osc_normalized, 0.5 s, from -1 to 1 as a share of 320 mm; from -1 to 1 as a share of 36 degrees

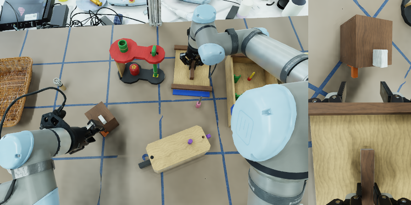R 711 -164 27, 1 0 -100, -13 -99 0, 19. L 373 227 128, 35 -28 -89, 56 -70 44, 54. Camera 174 -3 817, 41 3 -91, -3 -100 -4

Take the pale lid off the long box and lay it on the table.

[0.000, 0.000, 0.003, -0.001, 0.007, 0.000, 0.23, 0.001, 0.000, 0.002, 0.000, 0.000, 0.000, -0.22]
